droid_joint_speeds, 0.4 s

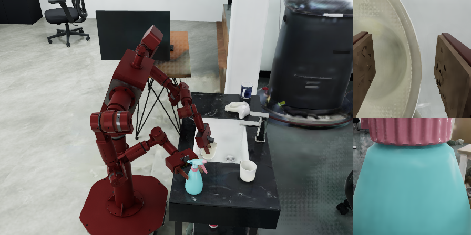R joints 119 -95 -114 -108 -86 77 63, 481 -413 102, 62 -79 0, -79 -62 0, 74. L joints 7 113 -6 -59 -40 84 -69, 546 -29 -72, 31 -5 -95, -21 -98 -1, 30. Base. Camera 518 -1555 1193, -8 82 -56, 99 10 0

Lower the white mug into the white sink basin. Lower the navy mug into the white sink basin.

[-0.01, -0.02, -0.05, 0.00, -0.04, 0.03, 0.01, 0.00, -0.08, 0.00, -0.07, -0.11, -0.04, 0.15, -0.02, 0.59, 0.000, 0.000, 0.000]
